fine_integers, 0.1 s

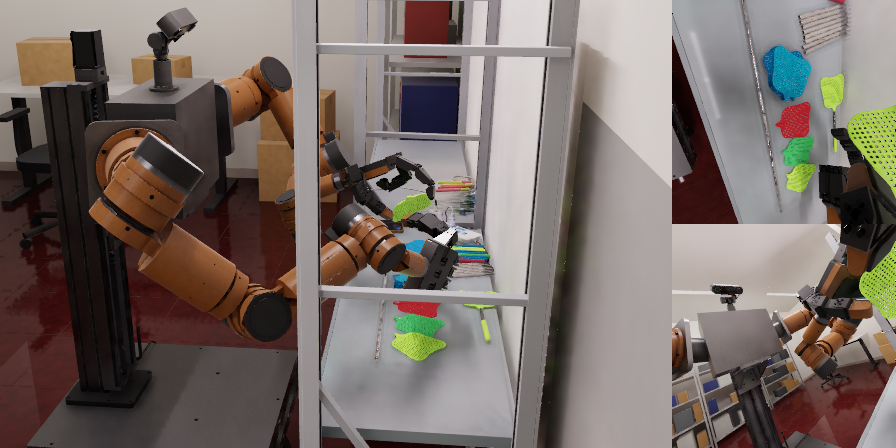R 515 -83 209, -64 70 33, -7 -48 88, 112, tips -95 -58 161, -150 -178 146, -125 -198 142, -37 -90 43, -19 -109 35. L 494 23 240, 44 -46 -77, 84 52 16, 83, tips -90 63 157, -134 161 149, -105 176 148, -37 90 43, -18 109 34. Camera 508 -1777 851, -9 93 -34, 100 10 0
51514,-8346,20861,8942,-14121,-23066,11199,-9451,-5817,16081,-14983,-17759,14580,-12521,-19818,14225,-3673,-8987,4317,-1896,-10910,3472,49365,2252,24021,12565,21223,-2403,8336,-9050,6331,15701,-13381,16086,14892,-10500,17591,14820,-3671,9021,4261,-1849,10913,3419

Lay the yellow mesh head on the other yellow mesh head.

52052,-7436,21490,7948,-11514,-24639,11130,-9461,-5815,16083,-14995,-17772,14578,-12554,-19853,14205,-3713,-9029,4284,-1901,-10929,3497,50469,217,25247,12690,20584,-2661,8143,-9050,6331,15701,-13335,16031,14894,-10493,17589,14841,-3662,9028,4308,-1857,10916,3400
